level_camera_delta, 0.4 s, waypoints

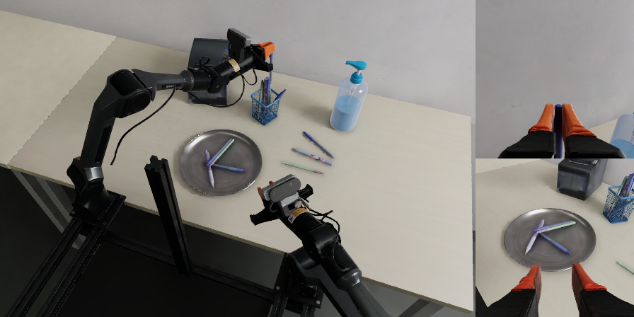R 74 833 528, -44 37 82, 87 -5 49, 30. L 96 743 972, 78 -3 62, 61 -15 -78, 8. Camera 1019, 0 80 60, 100 0 0

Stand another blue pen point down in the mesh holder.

R500500500500500500501 L501567491500502501499
